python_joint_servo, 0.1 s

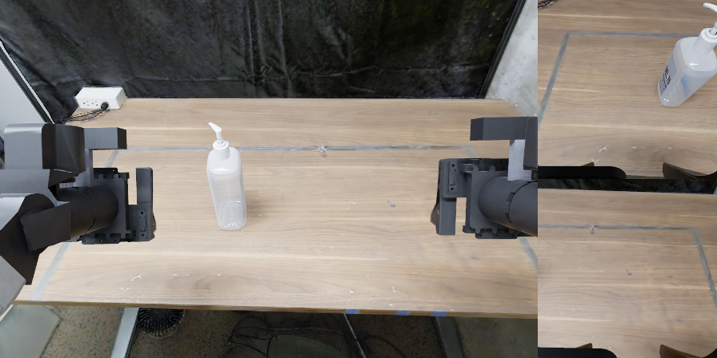R joints 0 72 71 -40 1 -1, 339 -254 237, 75 -1 -66, 0 -100 2, 73. L joints 1 73 70 -42 0 -1, 332 256 220, 71 2 -70, 3 -100 0, 74. Camera 38 21 643, 69 3 -73, 2 -100 -2
right.servo_j([-0.003, 1.254, 1.245, -0.706, 0.013, -0.016])
right.gripper.move(0.073)
left.servo_j([0.018, 1.276, 1.227, -0.736, -0.002, -0.009])
left.gripper.move(0.074)

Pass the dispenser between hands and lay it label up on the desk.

right.servo_j([0.049, 1.250, 1.226, -0.681, 0.055, 0.019])
left.servo_j([0.021, 1.228, 1.151, -0.671, 0.000, -0.007])
